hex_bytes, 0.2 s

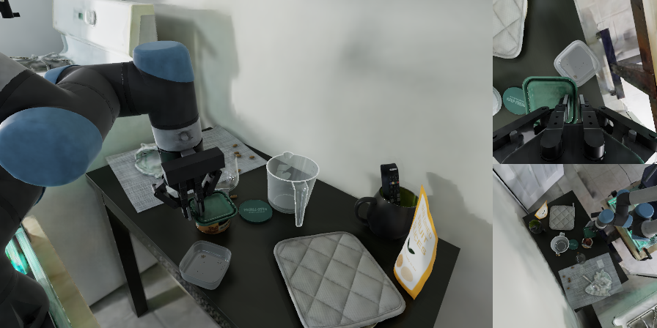R -87 374 419, 8 100 5, -88 9 -47, 14. Camera 503, 3 54 84, 100 -5 0

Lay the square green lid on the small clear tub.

8248938548057EE79EFF5
